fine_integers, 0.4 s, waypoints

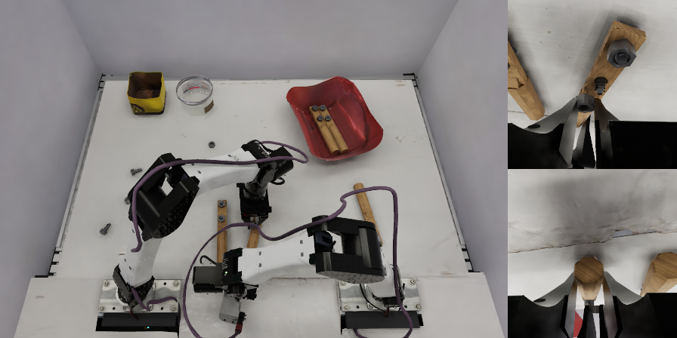R 93 29 21, 28 -6 -96, 22 98 0, 27. L 187 18 47, -5 7 -100, 8 -99 -7, 19. Camera -164 18 978, 49 0 -87, -1 -100 0
9307,2857,2073,3138,28382,-426,2696,18744,1789,4731,-30683,-1208,772,1894

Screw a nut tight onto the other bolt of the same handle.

8957,2759,1880,3133,28620,-504,0,19628,752,6137,-29163,-11278,110,0
